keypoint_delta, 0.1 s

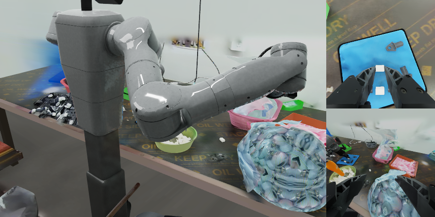R 328 311 807, 18 56 81, 98 0 -21, 79. L -6 603 1293, 18 95 26, 83 0 -56, 21. Camera 626, 0 40 92, 100 0 0

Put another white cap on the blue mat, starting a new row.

L500504500510501491487500507
